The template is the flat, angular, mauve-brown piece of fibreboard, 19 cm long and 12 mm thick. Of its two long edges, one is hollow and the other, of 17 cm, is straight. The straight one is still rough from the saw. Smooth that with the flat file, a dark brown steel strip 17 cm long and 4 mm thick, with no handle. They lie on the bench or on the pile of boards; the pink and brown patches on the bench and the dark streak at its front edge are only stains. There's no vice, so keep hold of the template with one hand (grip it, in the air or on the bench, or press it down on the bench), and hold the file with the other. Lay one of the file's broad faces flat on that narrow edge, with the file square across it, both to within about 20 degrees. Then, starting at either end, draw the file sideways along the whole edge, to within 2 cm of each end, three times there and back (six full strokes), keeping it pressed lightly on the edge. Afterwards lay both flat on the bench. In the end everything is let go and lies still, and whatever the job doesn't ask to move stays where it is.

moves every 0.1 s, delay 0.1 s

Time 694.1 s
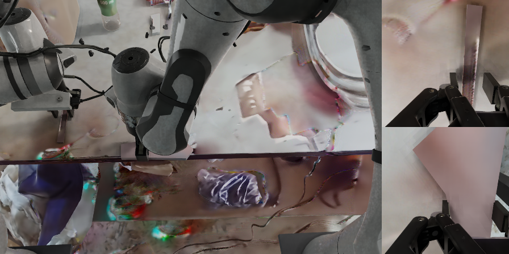C557 R472703367499600501500501400058e530545339 L412701393501600501400501495040e423538340

R501485518 L500464495
R501491517 L501465494
R500496514 L501469493497500501500
R500500512498498498490 L500473493497500501500
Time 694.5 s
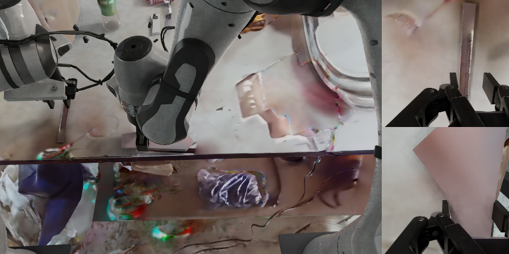C557 R472701373498600502499502400058e532544340 L412691394501600502400501495040e424532334

R499502510498498498490 L500477493497499501500
R498504508497499499490 L500481493497499501500
R497507505497499499490 L500484494497499501500
R497509503497499499490 L500486494497499501500
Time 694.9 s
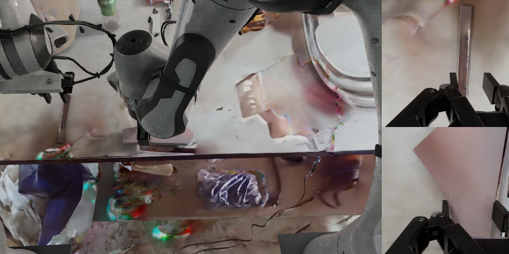C557 R473701376499600503499503400058e532545340 L412685394501600502400501496040e425528330

R496510501497499499490 L500487495
R496510501497498499490 L500487495
R497510502497498499490 L500487496
R497508501 L500490496
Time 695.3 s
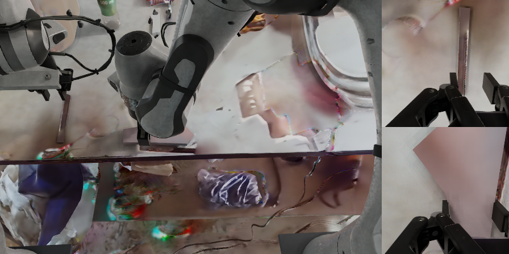C557 R473702377499600502500502400058e532547341 L412682393501600501400501496040e425526328

R498506501 L500492496
R498504500 L500495496
R498503500 L499497496
R498502500 L499497496
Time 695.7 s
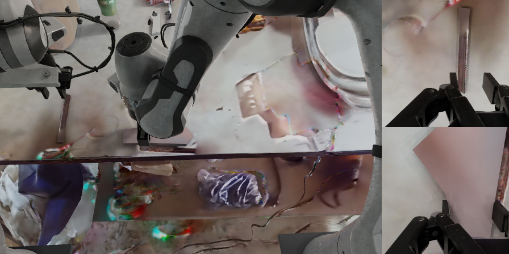C557 R472703377499600502500502400058e532548342 L412681393502600501400502496040e425525327

R498502500 L499497496
R498502499 L500497497
R498502499 L500498499
R499502499
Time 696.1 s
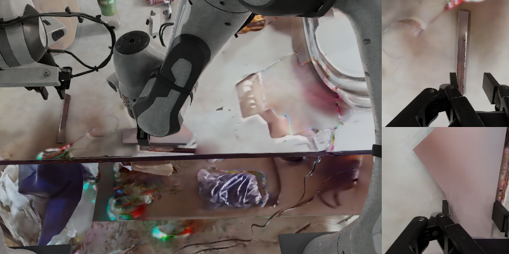C557 R472704377500600500501500400058e532548342 L412681392501600499400501495040e425525326

hold
hold
hold
hold
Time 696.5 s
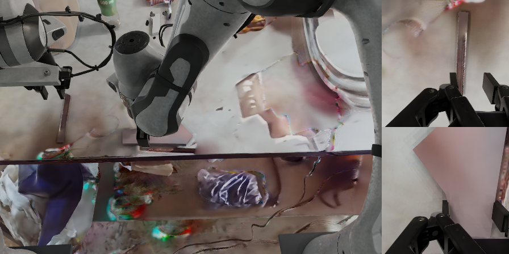C557 R472704377500600500501500400058e532549343 L412680392500600499400500495040e426524326

hold
R500499500501500500522
R500499500501500500522
R500499500501500500522
R500499500501500500515
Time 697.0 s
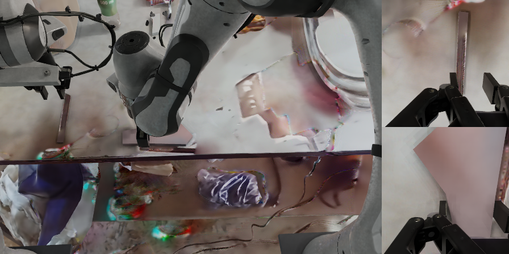C557 R472704377500600500501500400074e532549343 L412680392500600499400500495040e426524326

R500499500501500500505
hold
hold
hold
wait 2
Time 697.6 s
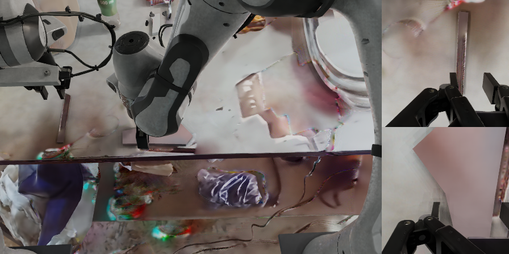C557 R472704377500600500501500400079e532549343 L412680392500600499400500495040e426524326

hold
R501498501
R502488501
R503477500
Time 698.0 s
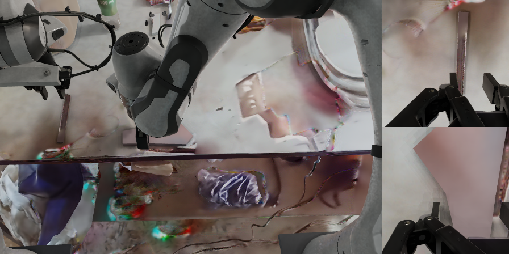C557 R472704377500600500501500400079e532547342 L412680392500600499400500495040e426524326

R509458499
R515443497
R525433495
R533428494497501499500
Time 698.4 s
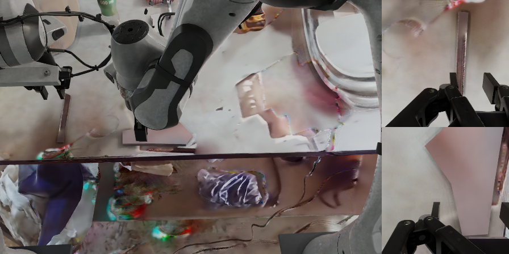C557 R472692379499600503500503400079e536540339 L412680392500600499400500495040e426524326

R531447492497500499500
R524468491497499499500
R516487489497498498500
R509498488496498499500
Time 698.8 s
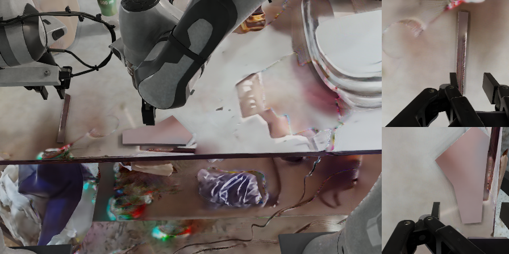C557 R478679380499600504499504400079e543530334 L412680392500600499400500495040e426524326

R505501490496498499500
R503500493496498499500
R503499496497499500500
R502499499
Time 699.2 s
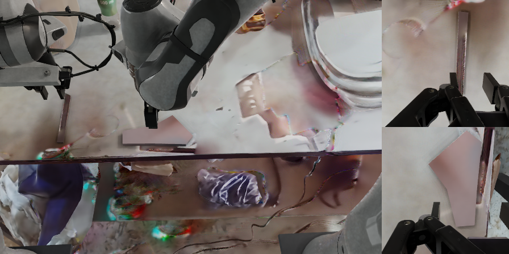C557 R479679377500600501500501400079e544529333 L412680392500600499400500495040e426524326

hold
hold
hold
hold
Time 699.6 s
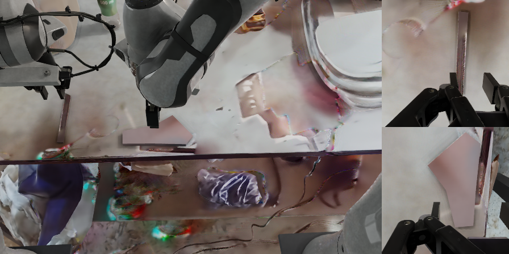C557 R480679378499600500501500400079e545529333 L412680392500600499400500495040e426524326

hold
hold
hold
hold
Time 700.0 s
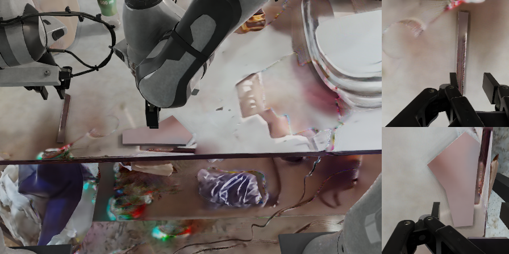C557 R480679377499600500501500400079e545529333 L412680392501600499400500495040e426524326

hold
hold
hold
hold
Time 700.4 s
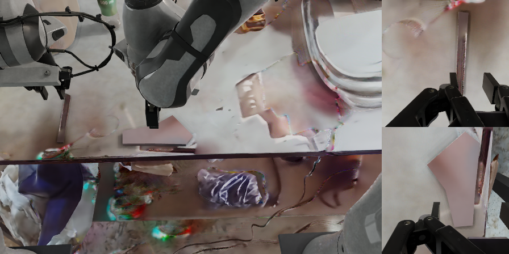C557 R480679377499600500501500400079e545529333 L412681392501600499400500495040e426524326

hold
hold
hold
hold
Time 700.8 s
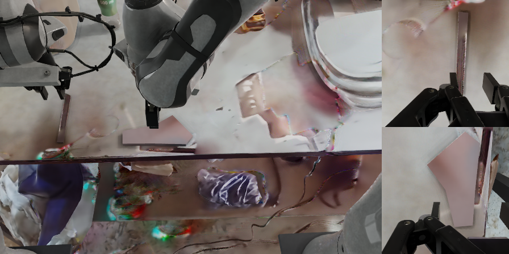C557 R480679377499600500501500400079e545529333 L412681392501600499400500495040e426524326

done
